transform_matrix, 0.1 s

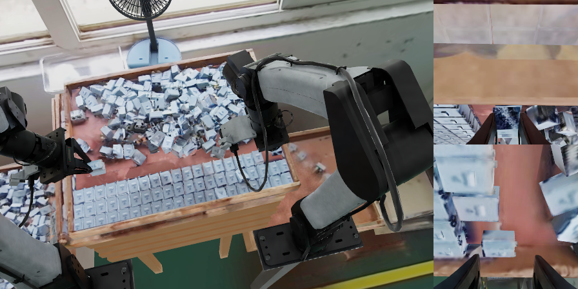R 223 -214 48, 3 -25 -97, 100 3 2, 43. L 252 196 39, 1 -47 -88, 100 3 -1, 19. Camera -116 -6 737, 45 -11 -88, -22 -97 1
right matrix: -0.018 0.999 0.030 0.223 0.967 0.025 -0.254 -0.214 -0.254 0.025 -0.967 0.048; gripper: 0.043
left matrix: -0.025 1.000 0.006 0.252 0.880 0.025 -0.475 0.196 -0.475 -0.006 -0.880 0.039; gripper: 0.019

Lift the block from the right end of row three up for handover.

right matrix: -0.028 1.000 0.008 0.218 0.964 0.029 -0.263 -0.216 -0.264 0.000 -0.965 0.047
left gripper: 0.007
